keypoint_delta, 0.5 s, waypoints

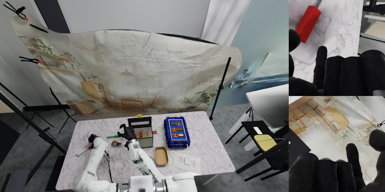R -217 944 547, -97 10 22, -23 -1 -97, 28, tips -17 -137 197, -5 -169 191, -30 -137 94, -13 -136 82, 2 -128 80. L -552 1287 597, -37 89 -28, -63 -1 77, 40, tips -39 141 189, -28 182 185, -29 139 86, -18 136 76, 1 131 70. Camera 1337, -1 71 70, 100 2 0

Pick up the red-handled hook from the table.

R500500500501500504499500495t500500500i500500500 L498543498515499479484498517t511512494i509486493l500500500
